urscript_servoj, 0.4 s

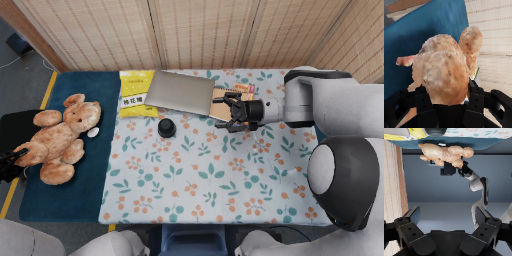R joints -7 19 -5 -133 78 82 -17, 458 -84 238, -4 100 0, -100 -4 0, 85. L joints 33 25 39 -128 -73 98 19, 333 625 132, 73 -45 -51, 41 -31 86, 48. Camera 144 -13 896, 36 1 -93, 0 -100 -2
servoj([-0.1225, 0.3249, -0.0882, -2.3127, 1.3660, 1.4313, -0.2928]) # right
rq_move(1) # right
servoj([0.5742, 0.4298, 0.6830, -2.2369, -1.2806, 1.7132, 0.3261]) # left
rq_move(111) # left

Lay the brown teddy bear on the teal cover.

servoj([0.5875, 0.4605, 0.6692, -2.2252, -1.2971, 1.7046, 0.3475]) # left
rq_move(230) # left
